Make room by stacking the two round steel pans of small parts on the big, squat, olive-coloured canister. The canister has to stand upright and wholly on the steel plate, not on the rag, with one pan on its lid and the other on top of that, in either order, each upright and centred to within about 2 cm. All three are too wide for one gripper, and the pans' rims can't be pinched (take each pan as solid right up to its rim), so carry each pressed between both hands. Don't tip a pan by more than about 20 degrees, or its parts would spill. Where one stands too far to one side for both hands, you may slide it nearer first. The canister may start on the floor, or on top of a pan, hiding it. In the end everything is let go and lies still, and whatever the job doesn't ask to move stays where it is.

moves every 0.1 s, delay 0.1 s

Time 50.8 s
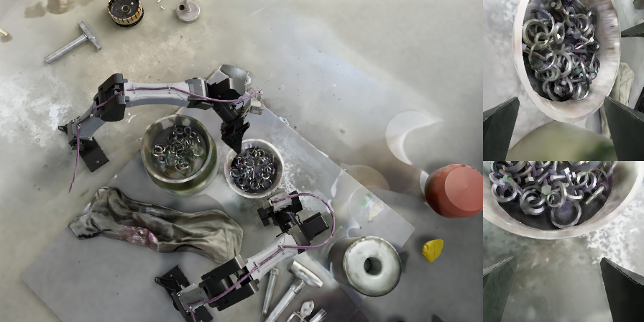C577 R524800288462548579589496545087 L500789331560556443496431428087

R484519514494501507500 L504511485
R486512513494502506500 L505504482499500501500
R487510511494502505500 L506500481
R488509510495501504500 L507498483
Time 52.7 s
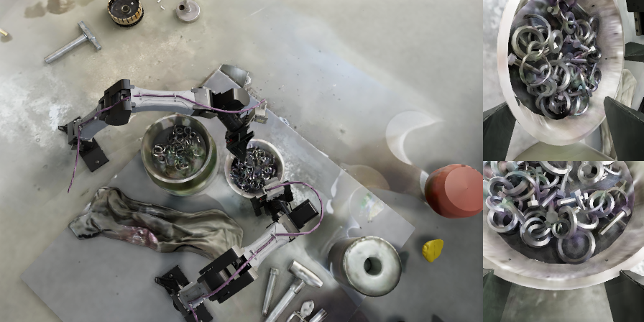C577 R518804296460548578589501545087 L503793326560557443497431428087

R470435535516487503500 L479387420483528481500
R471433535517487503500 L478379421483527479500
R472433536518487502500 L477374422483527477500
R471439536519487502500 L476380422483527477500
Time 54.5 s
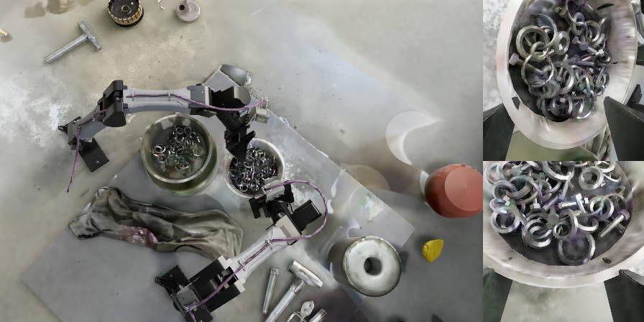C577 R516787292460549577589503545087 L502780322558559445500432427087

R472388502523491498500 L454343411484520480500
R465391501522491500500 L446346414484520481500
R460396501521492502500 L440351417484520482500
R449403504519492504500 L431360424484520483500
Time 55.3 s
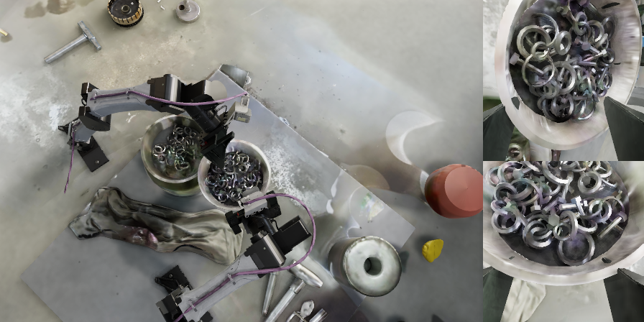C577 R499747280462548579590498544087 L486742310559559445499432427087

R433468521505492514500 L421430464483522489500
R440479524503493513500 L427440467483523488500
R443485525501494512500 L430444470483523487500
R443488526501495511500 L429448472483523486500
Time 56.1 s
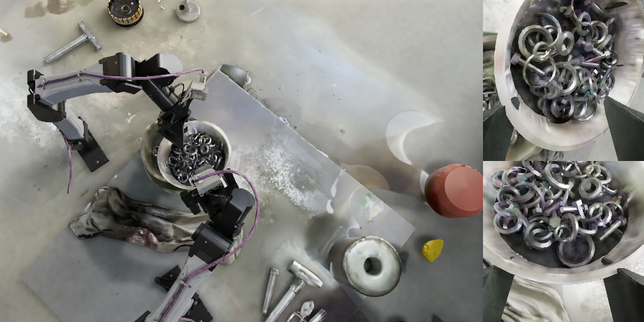C577 R472742294459546579588498547087 L458739323559559445501431427087

R445519544497499507500 L429466483481523482500
R452520538498498505500 L438469477481522482500
R458520533498498504500 L446470472480520483500
R471517522500498503500 L461469463480520483500
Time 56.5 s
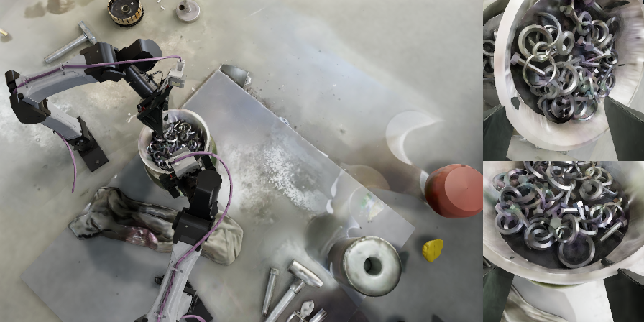C577 R457748305457546578587500549087 L443745334559559445501431428087

R481512516502497502500 L472468457480520483500
R488510512502498502500 L480466454480520483500
R489508512503498501500 L481465454480519484500
R491508511502499501500 L482471458482516488500
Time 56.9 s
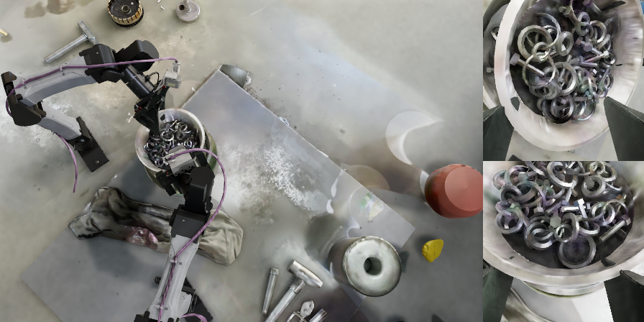C577 R454755307456547577587502549087 L441750336560558445499432427087

R493508511501499500500 L484481462483514493500
R495505510501500499500 L487489469485511497500
R498504510500501499500 L489497477489508500500
R497501510 L489496477490508500500
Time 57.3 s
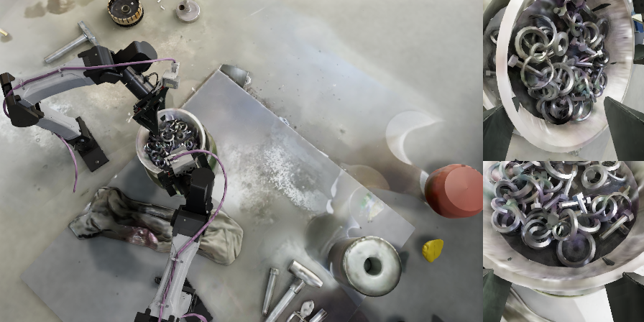C577 R454758307457548577588504547087 L440750335561556444497431427087

R496499511 L490495477490508499500
R496499511 L490495477490507499500
R496499511 L490495477490507499500
R496499511 L490495477490507499500
R496499511 L490494478490507499500
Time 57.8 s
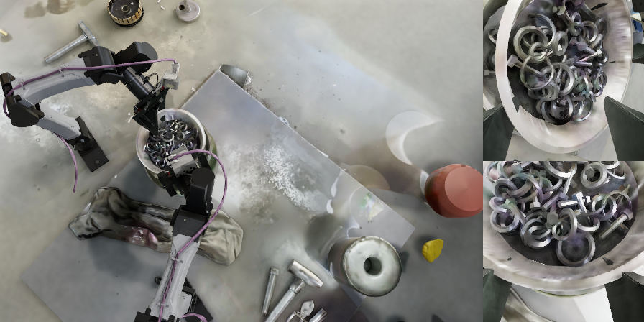C577 R454759307457548577588504547087 L440751335561556443497431428087

R496499511 L490493478490507499500
R496499511 L490493478490507499500
R500500509501501499500 L492498486494504500500
R504502508500503498500 L493503494498501502500
R509501499500503498500 L492504502499500502500
R513498491501503497500 L491505510499500503500
R516497480501502498500 L488501519
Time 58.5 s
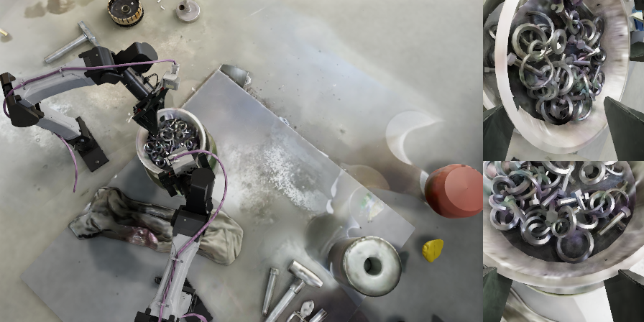C577 R455759306458548577589503546087 L439752335559558443499430428087

R518498471 L486496528
R517490470 L486481530501503496500
R515479472 L487468528502504493500
R512465480 L492458524503505491500
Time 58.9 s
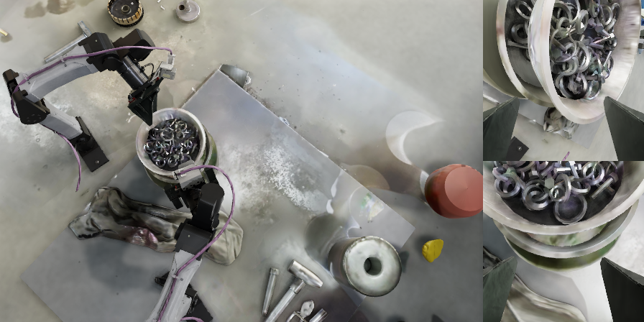C577 R460757296460549577590504543087 L434750344555561443507429430087

R511450489504498497500 L493455520503504491500
R508453496505498496500 L497463513503503491500
R506464499504498497500 L499473509502502491500
R504481502502499498500 L500486503501502494500
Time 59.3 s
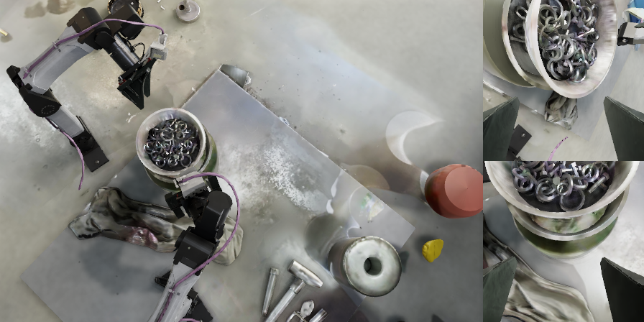C577 R463745290460549577590504544087 L431737350557560443502430429087

R504491504 L500493501500501496500
R504497504 L499496500499501497500
R504497504 L499497499
R504498504 L499497499
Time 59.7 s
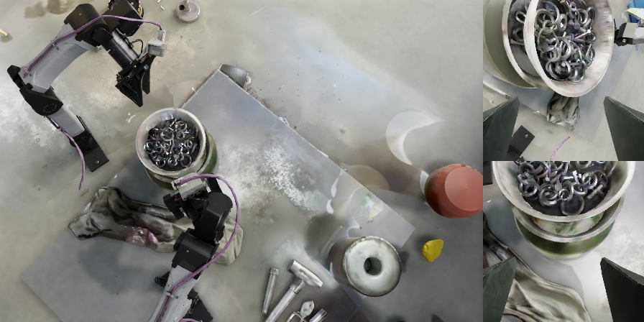C577 R463742289459548578589502546087 L432735351558559444500431428087

R504498504 L499497499
R504497504 L499497499
R504497504 L499497499
R504497504 L499497500
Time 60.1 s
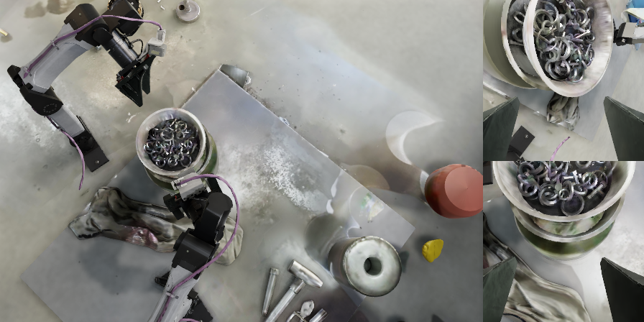C577 R463742289459548578589502546087 L432735351558558443499431428087

R504497505 L499498499
R504497505 L499499499
R504499504
R504501504
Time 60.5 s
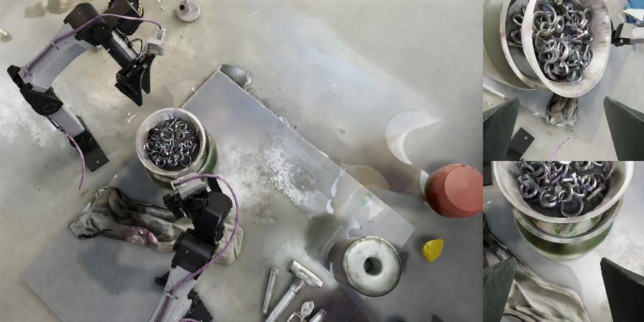C577 R463741290459548578589501546087 L432735351559557443498430429087

R504501504
R504502504
R504501504
R504501504
R504501504
R504501504
R504501504
R503502503
R502501501
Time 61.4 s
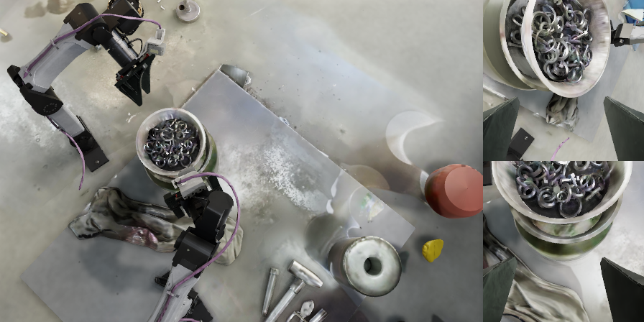C577 R463741290459548578589502546087 L432734351559557443498430429087

hold
hold
hold
hold
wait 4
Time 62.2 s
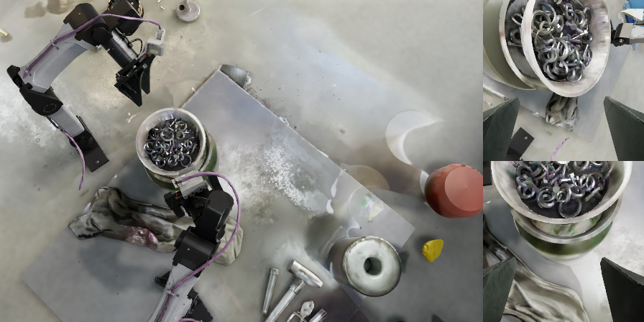C577 R464741290459548578589502545087 L432735351559557442498430429087

hold
hold
hold
hold
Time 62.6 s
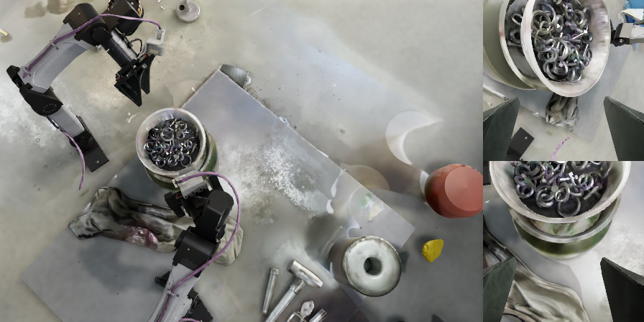C577 R464741290460549578589502545087 L431734351559557443498430429087

hold
hold
hold
hold
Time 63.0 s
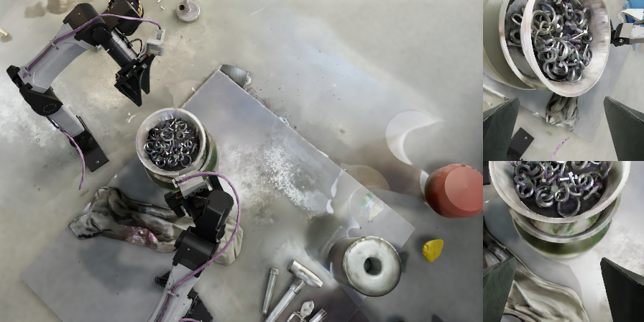C577 R464741290460549578589502545087 L431734351559557443498430429087

done
